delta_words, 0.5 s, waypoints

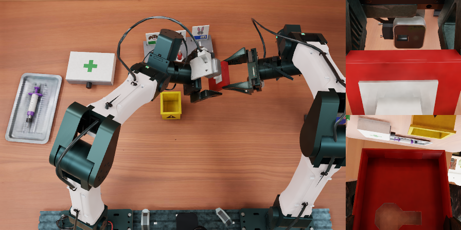R 137 732 359, -94 34 -1, 5 11 -99, 68. L 113 751 360, 89 44 9, 5 10 -99, 95. Camera 897, -1 95 32, 100 1 0

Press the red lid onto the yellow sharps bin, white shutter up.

R up 1 away 1 tipaway 0 close 11 L right 1 up 1 tipaway 0 close 39
